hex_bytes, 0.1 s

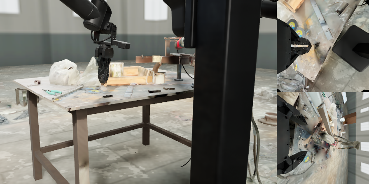R 401 34 1541, -54 56 63, 76 -1 65, 108. L -165 196 1281, -7 100 3, -46 -1 -89, 9. Camera 277, 0 19 98, 100 0 0

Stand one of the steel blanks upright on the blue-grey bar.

80080080080080080000080F7938087F68CF77CFFF
